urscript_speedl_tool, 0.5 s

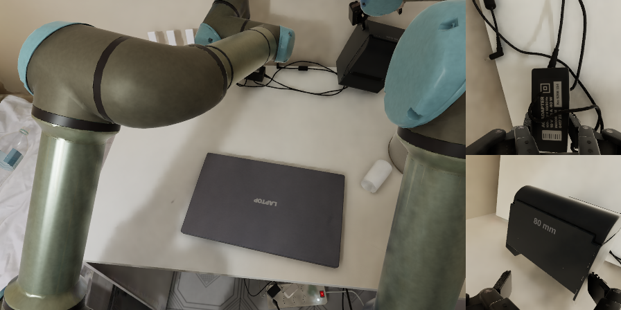R 361 528 792, 36 88 31, -91 41 -12, 88. L -7 695 817, 8 98 20, -36 21 -91, 44. Camera 740, -5 82 57, 100 6 0

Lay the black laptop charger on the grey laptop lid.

speedl(in_tool([0.000, 0.001, 0.000, 0.00, 0.00, 0.00]), a=5) # right
rq_move(0) # right
speedl(in_tool([0.091, 0.098, -0.065, 0.00, 0.00, 0.00]), a=5) # left
rq_move(243) # left
